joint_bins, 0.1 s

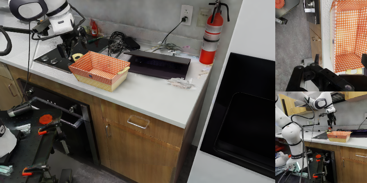R joints 14 -32 18 -150 19 131 52, 355 248 404, 14 21 -97, 53 81 25, 88. Camera 555 -570 836, 5 78 -62, 100 -7 0

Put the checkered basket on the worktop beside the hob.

128 128 128 128 128 127 128 254
